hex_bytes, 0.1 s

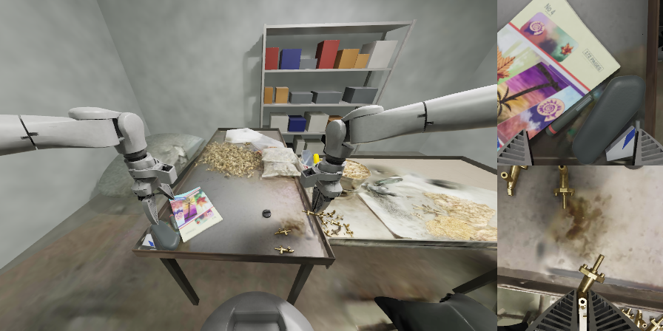R 273 481 398, 0 100 0, -13 0 99, 9. L -342 451 384, 0 100 0, -5 0 -100, 110. Base. Camera 573, -1 54 84, 100 1 0

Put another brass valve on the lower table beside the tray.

6B980481B7FC7FB840FFF800800800800800800164800800800
